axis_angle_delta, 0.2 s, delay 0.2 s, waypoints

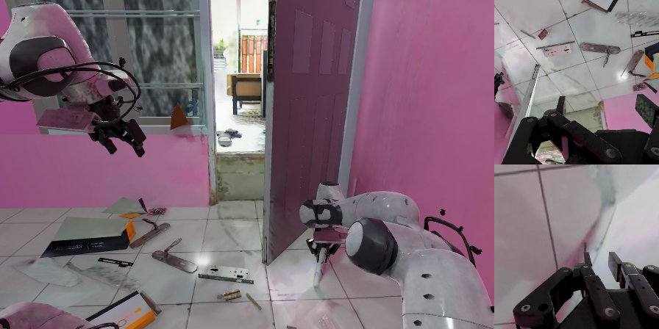R 743 -133 84, 0 0 -100, -28 96 0, 28. L 321 385 610, 44 0 -90, -1 100 0, 88. Camera -187 -122 798, 90 31 -32, 32 -95 0

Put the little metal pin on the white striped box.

right position: 1.5 -0.7 -0.9; rotation: -0.20 -0.05 0.98 1.1; gripper: 2.9
left position: 0.1 0.0 -0.1
